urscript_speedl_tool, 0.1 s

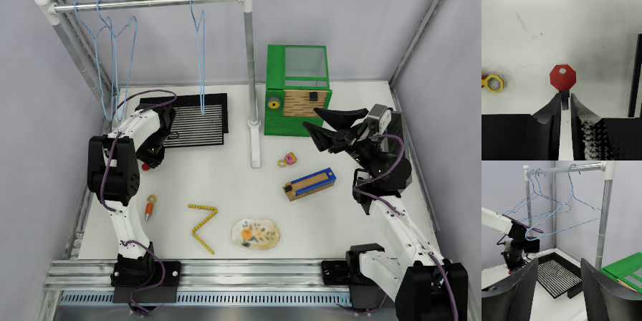R 148 590 452, -72 -45 53, 60 -1 80, 45. L -343 919 524, -57 82 -8, -4 6 100, 11. Camera 980, -4 87 50, 100 4 0

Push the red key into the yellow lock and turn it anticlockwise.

speedl(in_tool([-0.142, -0.013, 0.012, 0.23, -0.32, 0.08]), a=5) # right
rq_move(123) # right
speedl(in_tool([-0.056, -0.038, -0.061, -0.15, -0.04, 0.46]), a=5) # left
rq_move(255) # left
